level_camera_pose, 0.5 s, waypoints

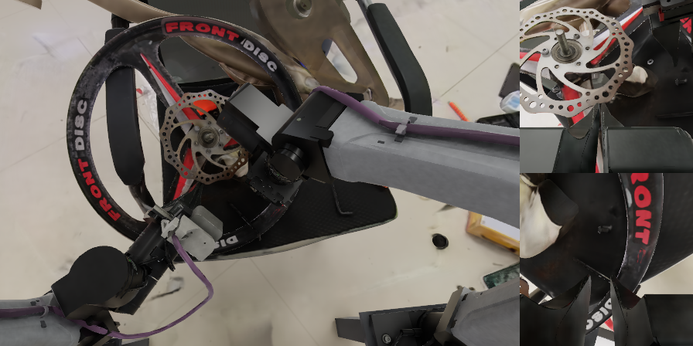R 32 499 203, -1 95 32, 80 20 -57, 19. L -80 460 187, 51 5 86, 73 51 -46, 2. Camera 1044, 4 90 42, 100 -5 0
R508625301499595532580520443019 L480615297551505586573551454002

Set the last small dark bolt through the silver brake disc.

R509639307500594533579520442018
